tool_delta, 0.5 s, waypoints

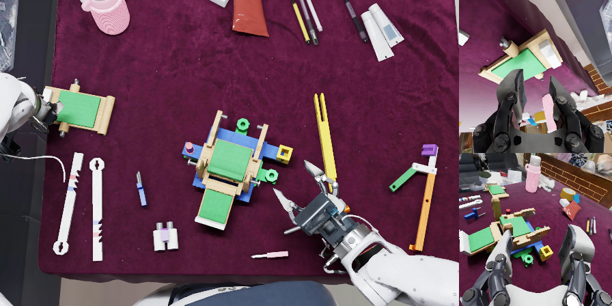R 114 1127 231, -66 7 75, 72 -20 66, 69. L -390 1245 409, 3 96 27, -75 -15 65, 32. Camera 1326, 0 97 24, 100 0 0

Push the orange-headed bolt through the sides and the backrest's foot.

R500500500500500500501 L517519506495481439499
